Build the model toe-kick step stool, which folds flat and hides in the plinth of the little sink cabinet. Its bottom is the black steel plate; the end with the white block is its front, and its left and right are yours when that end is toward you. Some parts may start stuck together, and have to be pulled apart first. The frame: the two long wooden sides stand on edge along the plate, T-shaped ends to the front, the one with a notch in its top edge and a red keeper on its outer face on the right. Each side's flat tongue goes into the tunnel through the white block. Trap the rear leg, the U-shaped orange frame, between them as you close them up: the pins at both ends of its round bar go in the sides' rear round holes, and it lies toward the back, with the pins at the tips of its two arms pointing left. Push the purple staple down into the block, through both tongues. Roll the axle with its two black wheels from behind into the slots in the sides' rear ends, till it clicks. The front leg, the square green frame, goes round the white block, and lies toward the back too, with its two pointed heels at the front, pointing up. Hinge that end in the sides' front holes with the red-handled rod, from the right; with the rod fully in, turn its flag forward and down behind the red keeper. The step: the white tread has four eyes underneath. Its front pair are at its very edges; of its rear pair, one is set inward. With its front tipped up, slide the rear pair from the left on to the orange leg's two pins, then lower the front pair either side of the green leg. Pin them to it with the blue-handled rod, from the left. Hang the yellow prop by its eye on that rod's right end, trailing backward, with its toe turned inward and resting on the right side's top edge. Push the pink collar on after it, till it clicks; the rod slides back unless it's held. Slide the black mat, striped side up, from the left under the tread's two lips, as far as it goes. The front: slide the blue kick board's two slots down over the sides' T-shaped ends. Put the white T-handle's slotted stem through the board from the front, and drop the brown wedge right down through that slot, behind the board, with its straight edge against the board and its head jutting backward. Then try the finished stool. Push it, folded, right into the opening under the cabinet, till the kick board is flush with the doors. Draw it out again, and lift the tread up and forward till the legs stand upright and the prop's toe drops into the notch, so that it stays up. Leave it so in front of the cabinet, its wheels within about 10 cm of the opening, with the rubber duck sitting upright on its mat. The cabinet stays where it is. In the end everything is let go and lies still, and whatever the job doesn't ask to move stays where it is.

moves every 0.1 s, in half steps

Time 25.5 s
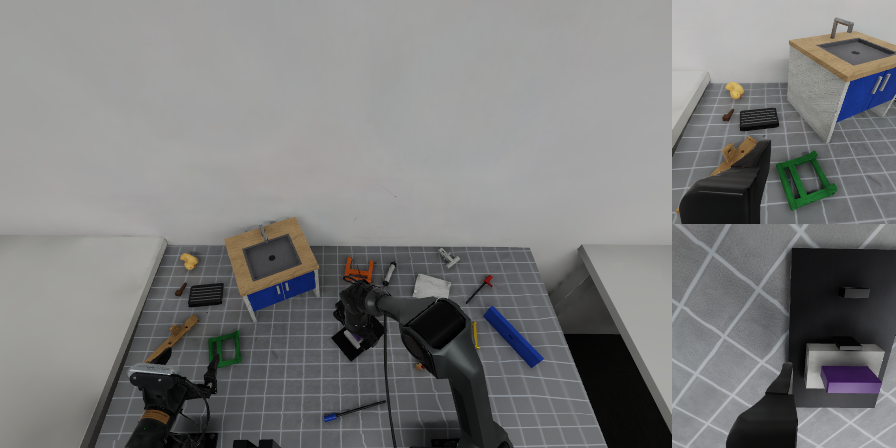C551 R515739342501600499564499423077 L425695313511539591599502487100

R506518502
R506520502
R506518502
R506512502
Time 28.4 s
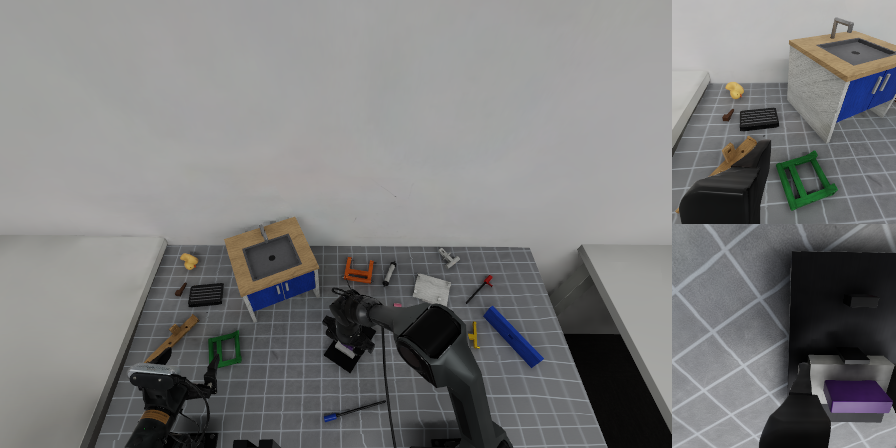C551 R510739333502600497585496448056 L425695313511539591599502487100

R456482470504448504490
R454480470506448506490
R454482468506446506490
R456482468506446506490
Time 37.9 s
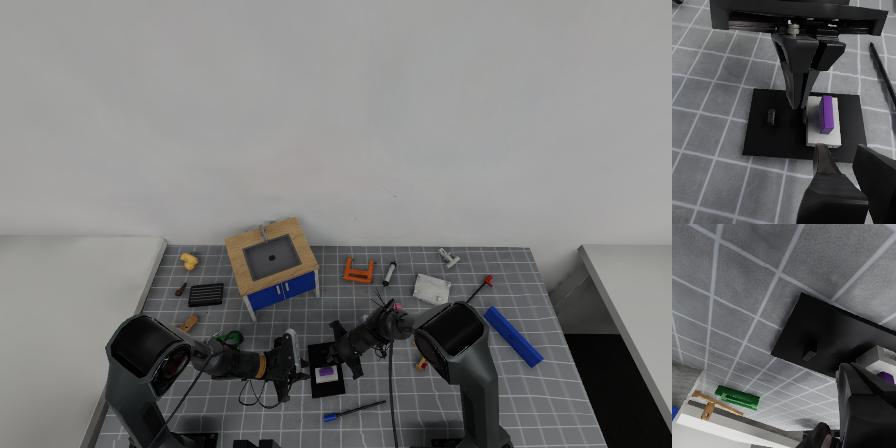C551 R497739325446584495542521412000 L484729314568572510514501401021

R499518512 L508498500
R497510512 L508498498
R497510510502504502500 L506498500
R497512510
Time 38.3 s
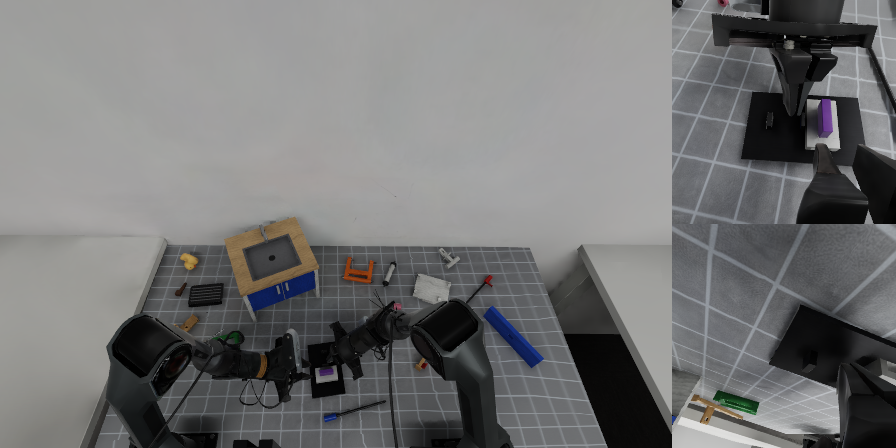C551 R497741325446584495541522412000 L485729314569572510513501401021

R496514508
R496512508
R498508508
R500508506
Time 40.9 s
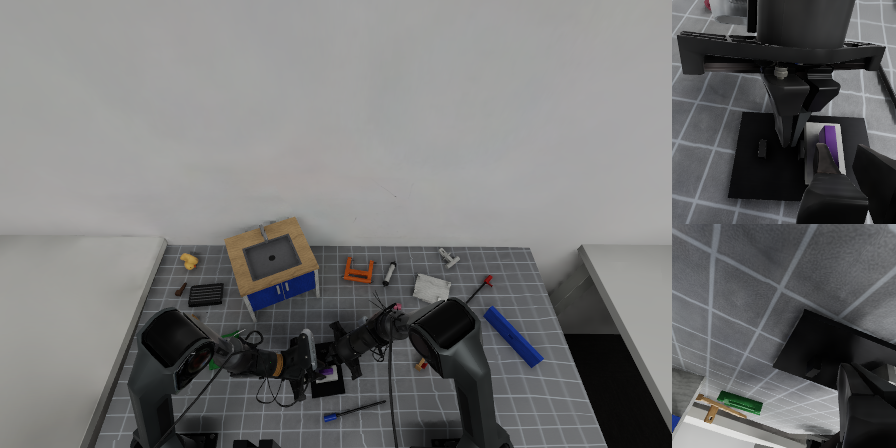C551 R496742326444583496540523411000 L493733315570571508512499401021

R502506502 L498500504
R502506502 L498500504
R502506502 L498500504
R502506502 L504506504
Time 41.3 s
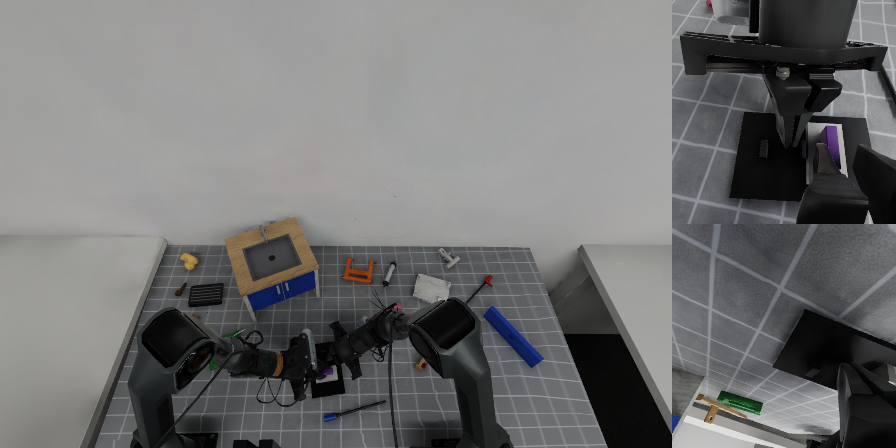C551 R496742326444583496540523411000 L493733315570571508512499401021

R502506502 L510512503
R502506502 L512514503
R502506502 L510508503
R502506502 L510506503
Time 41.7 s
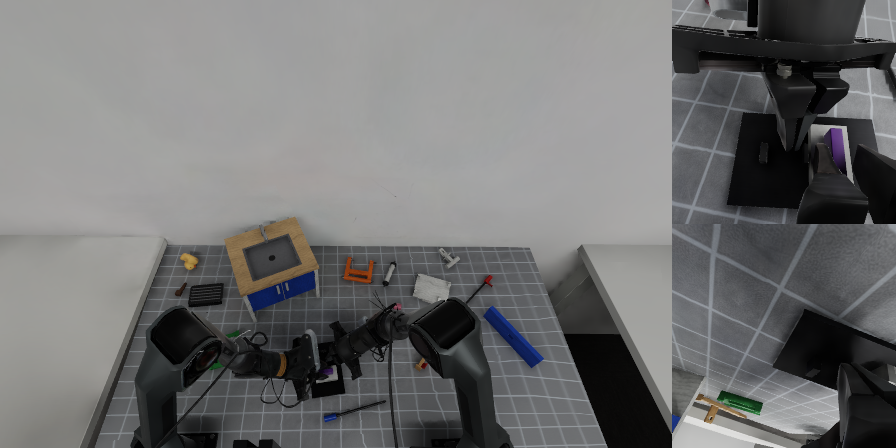C551 R496742326444583496540523411000 L495735316569572509513500401021

R502506502 L512508501
R502506502 L514510501
R502506502 L514508501
R502506502 L510504501
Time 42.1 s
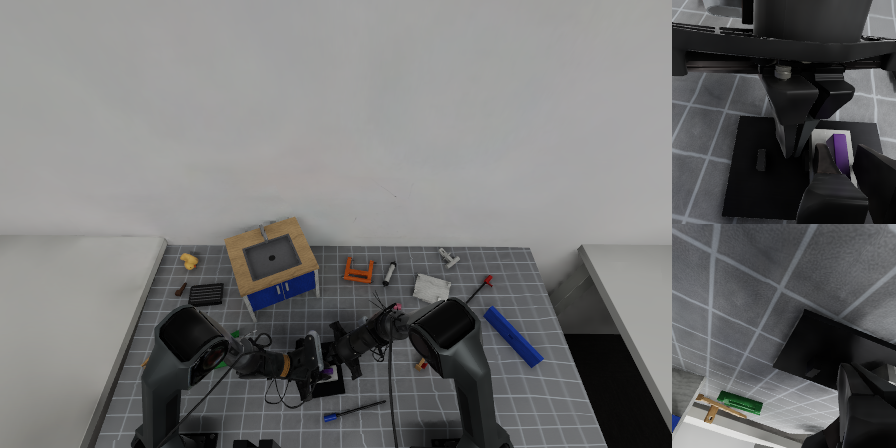C551 R496742326444583496540523411000 L496737316569572509513500401021

R502506502 L504502502
R502506502
R502506502
R502506502 L502498502500498498480
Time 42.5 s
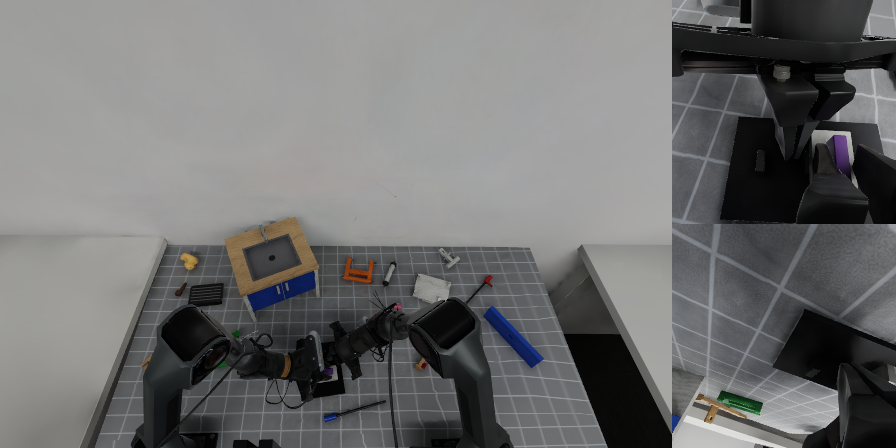C551 R496742326444583496540523411000 L497737316569572509513500401016

R502506502 L502498502500498498480
R502506502 L502498500500500500491
R502506502 L502498500500500500492
R502506502 L502498500500500500492
R502506502
R502506502
R502506502
R502506502
R502506502
R502506502
R502506502
R502506502
R502506502
R502506502
R502506502
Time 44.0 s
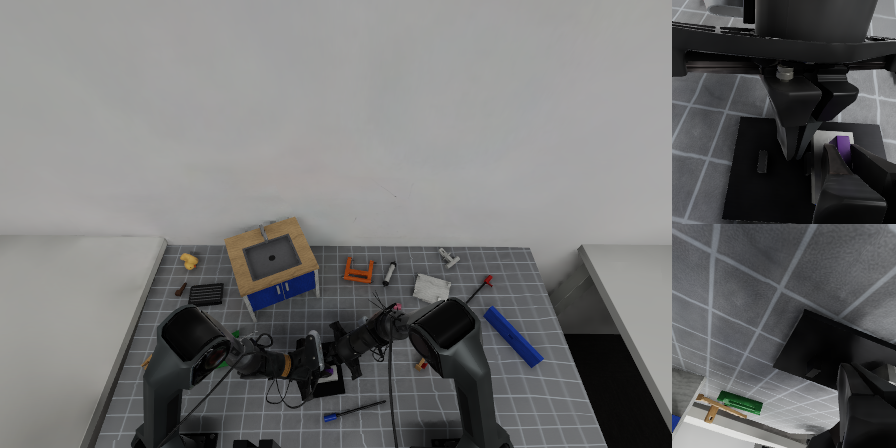C551 R496742326444583496540523411000 L497737316569572509513500401010

R502506502
R502506502
R502510502 L500494500
R502514502 L500488500
R502514502 L500482500
R502512500 L500478500
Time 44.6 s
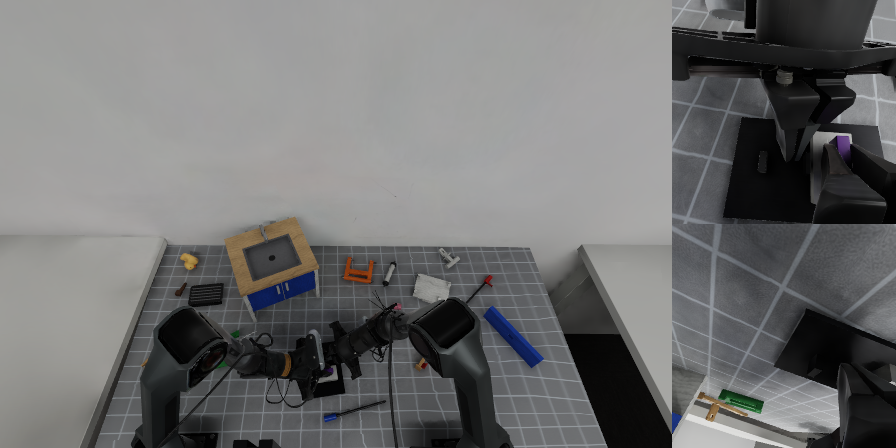C551 R496742326443582496540524411000 L497736316568572509514499401010

R504512500 L500478500
R504512500 L500478500
R504512500 L498478500
R504512500 L496482500
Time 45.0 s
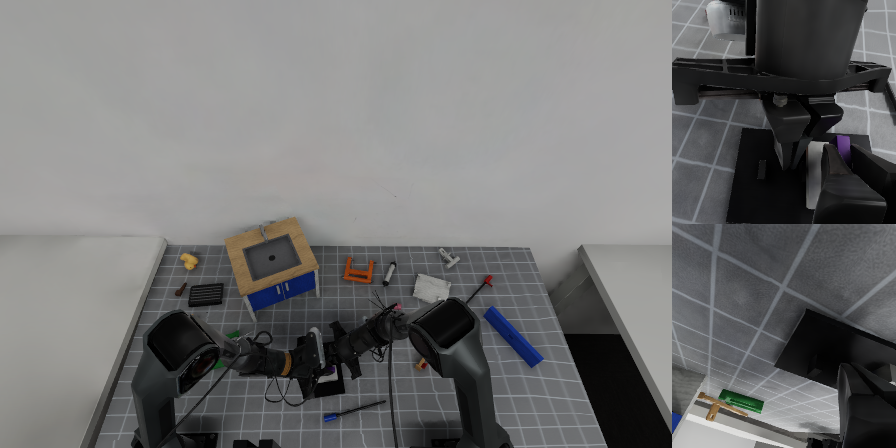C551 R496742326443582496540524411000 L498732316570571509513500401010

R504512500 L492490502
R504512500 L492498502
R504512500 L490502502
R504512500 L490502502
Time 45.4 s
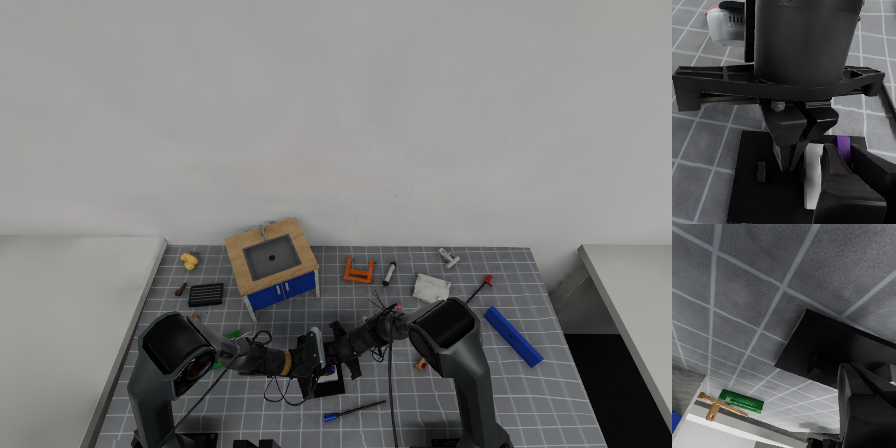C551 R496742326443582496540524411000 L498731316570571509513500401010

R504512500 L490502502
R504512500 L490502502
R504512500 L492502502
R504512500 L492504502
R504512500 L494504500
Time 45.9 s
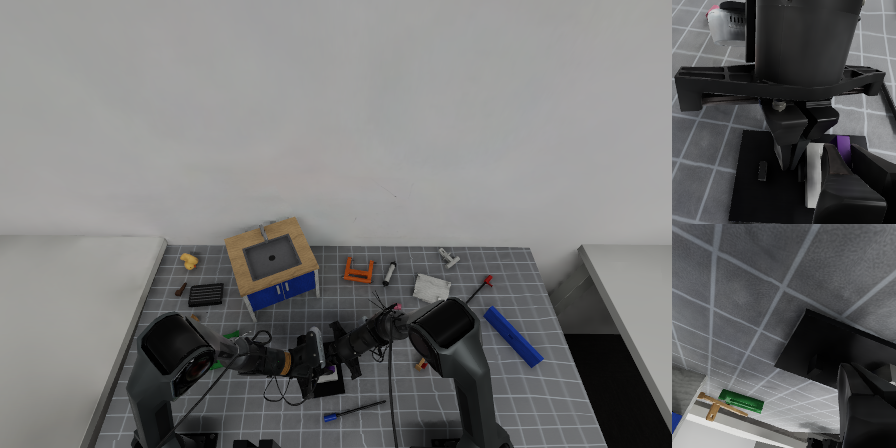C551 R496742326443582496540524411000 L498731316569571509513500401010

R504512500 L496502500
R504512500 L496502498
R504512500 L496502498
R504512500
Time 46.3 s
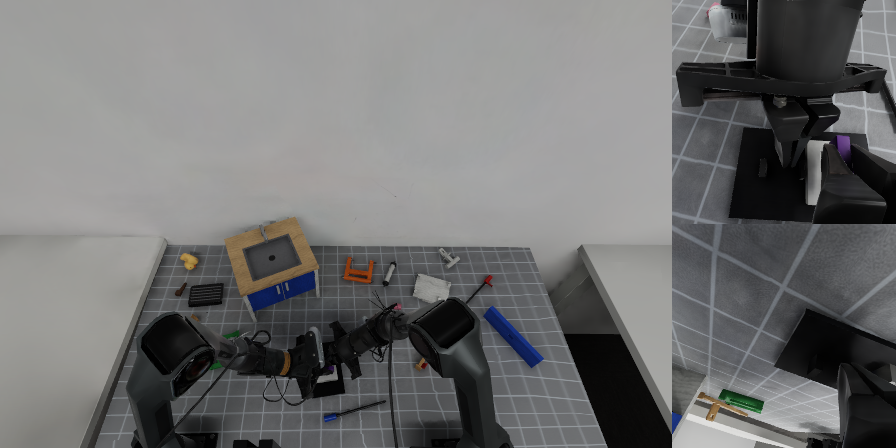C551 R496742326443582496540524411000 L497731316569572509513500401010

R504512500
R504512500
R504512500
R504512500 L493500510504498506492
R504512500 L483500523510496509492
R504512500 L466500542519492521492
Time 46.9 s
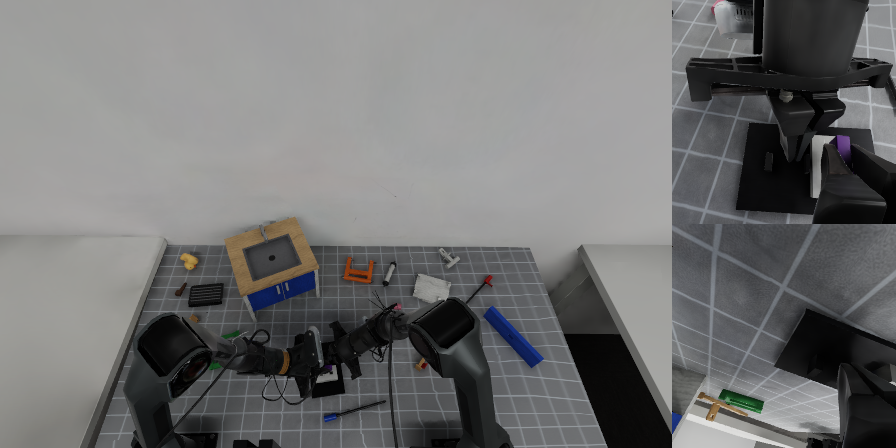C551 R496742326443582496540524411000 L495731317566574512514503401010

R504512500 L453500554525488529492
R504512500 L439498561526486535492
R504512500 L431494560524484537492
R504512500 L422490552520484539492
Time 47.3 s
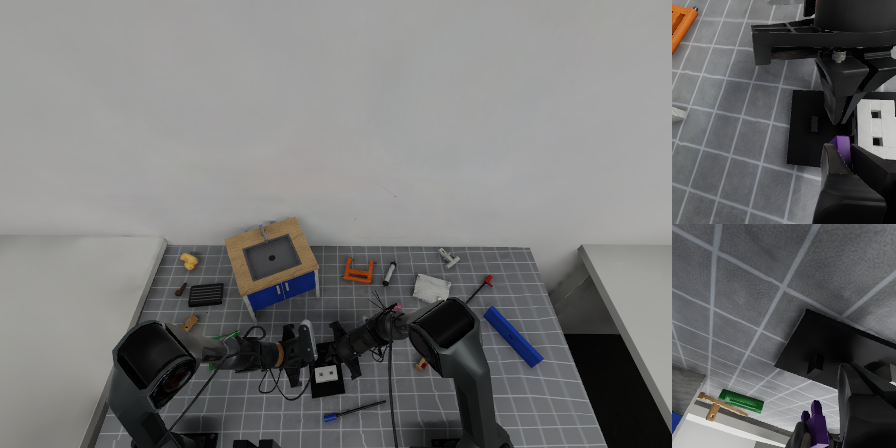C551 R496742326443582496540524411000 L485731325549583526517520404010

R504512500 L420486544516486541492
R504512500 L445488531509490530492
R504512500 L445488517503492530492
R504512500 L434484509502490532492
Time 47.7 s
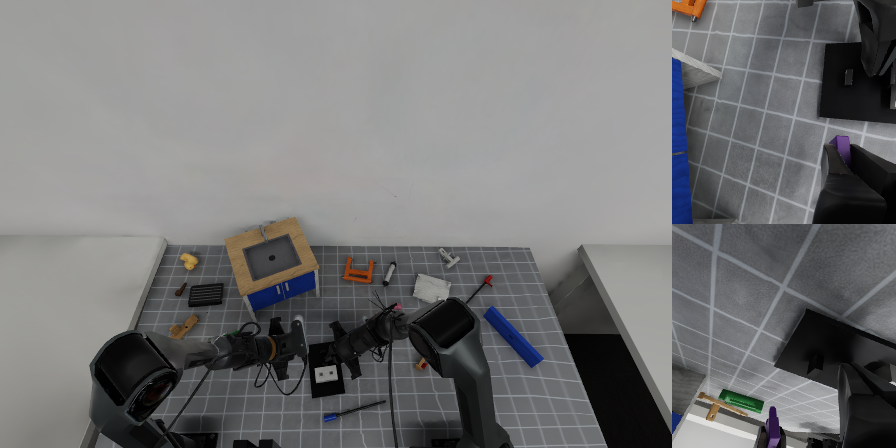C551 R496742326443582496540524411000 L473729329531589533517529406010

R504512500 L446486509501492526492
R504512500 L442484495495494528492
R504512500 L437482485490496531492
R504512500 L447482483489498525492
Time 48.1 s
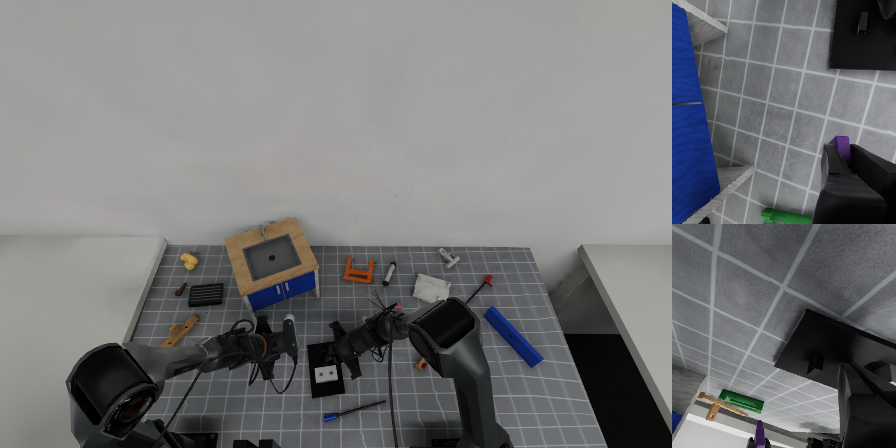C551 R496742326443582496540524411000 L462726328514594531514529405010

R504512500 L448486469483498523492
R504512500 L446488457477500525492
R504512500 L454490460479500521492
R504512500 L452496456477500523492
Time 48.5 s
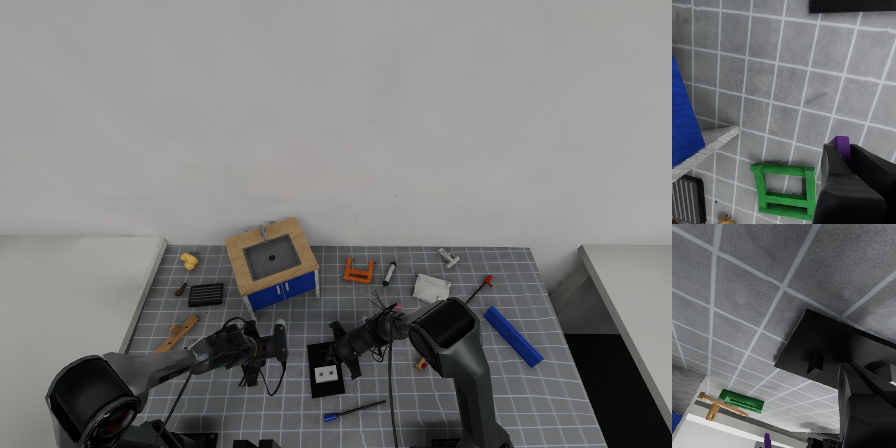C551 R496742326443582496540524411000 L453725321500598521511520403010

R504512500 L448502453475498523492
R504512500 L458504462481500519492
R504512500 L448512465481498525492
R504512500 L438520463479498529492
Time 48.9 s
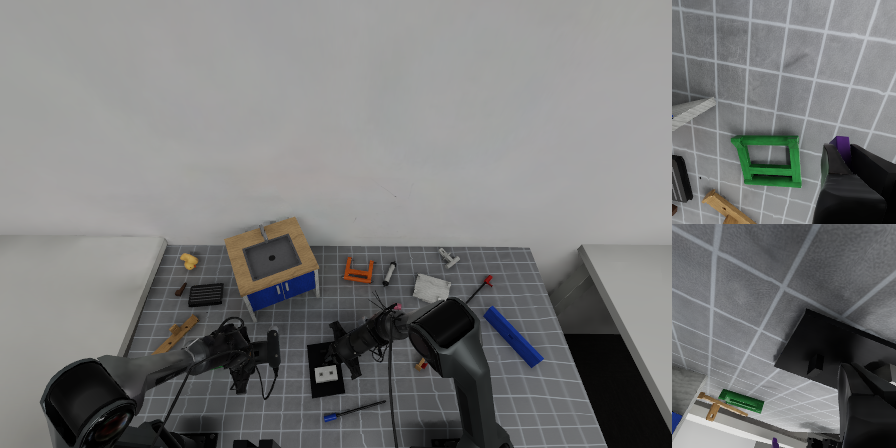C551 R496742326443582496540524411000 L446725316489599511510512401010

R504512500 L444520469483498527492
R504512500 L432526469484498533492
R504512500 L424532472484496537492
R504512500 L435528477488496533492
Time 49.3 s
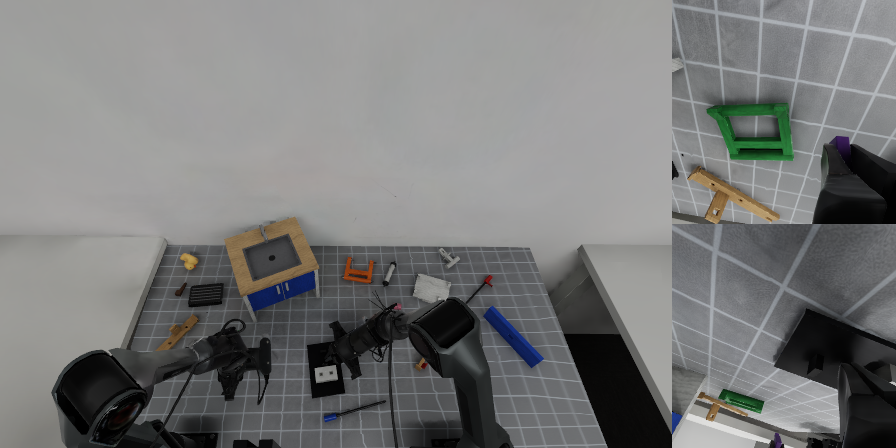C551 R496742326443582496540524411000 L436728312473596504509507401010

R504512500 L429526478488498535492
R504512500 L421524478488500539492
R504512500 L433520479490500533492
R504512500 L427514480490500537492
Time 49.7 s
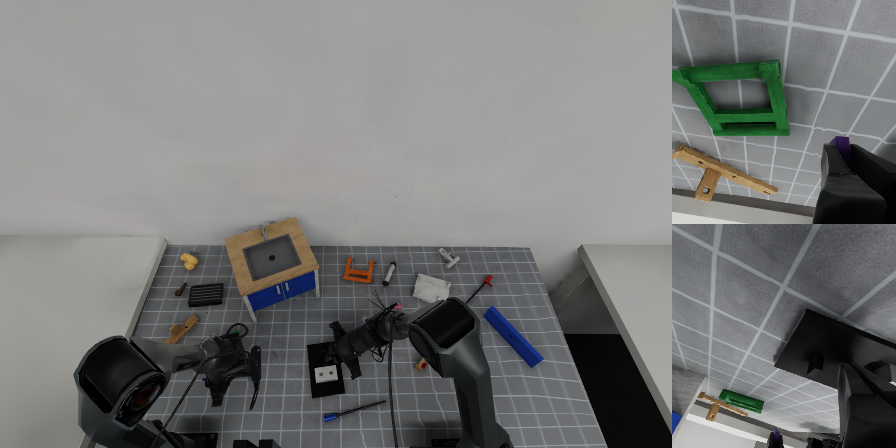C551 R496742326443582496540524411000 L426732309457590500508504400010

R504512500 L419512480490502541492
R504512500 L433510481492502534492
R504512500 L433506483492504534492
R504512500 L433502485492506534492
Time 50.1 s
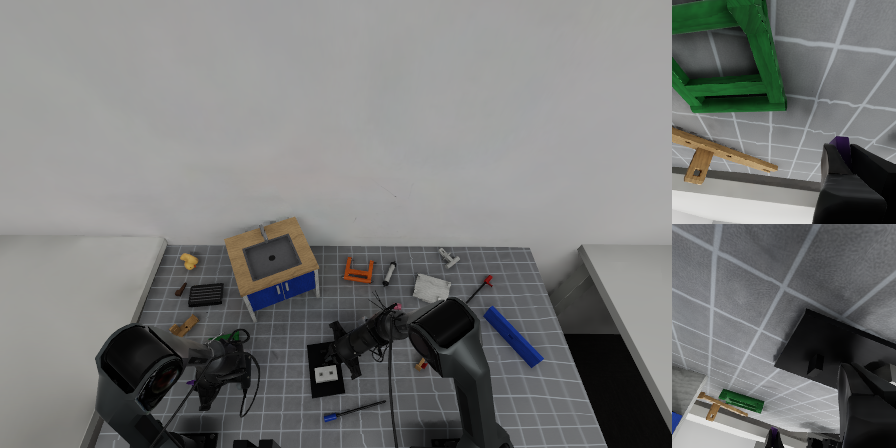C551 R496742326443582496540524411000 L416733308443582499506503400010

R504512500 L433502485492506534492
R504512500 L445510489494504530492
R504512500 L458518492495504524492
R504512500 L468520492495504518492
